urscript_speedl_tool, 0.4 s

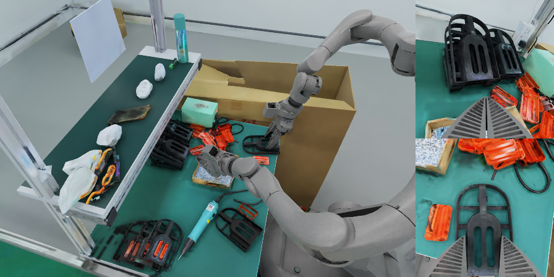R 272 949 903, -28 96 4, 2 -3 100, 55. L -36 925 786, -54 55 64, 56 -33 76, 0. Camera 983, 0 72 70, 100 0 0

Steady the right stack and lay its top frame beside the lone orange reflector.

speedl(in_tool([0.000, 0.001, 0.001, 0.00, 0.00, 0.00]), a=5) # right
rq_move(223) # right
speedl(in_tool([0.001, 0.003, 0.000, 0.00, 0.00, 0.00]), a=5) # left
rq_move(255) # left
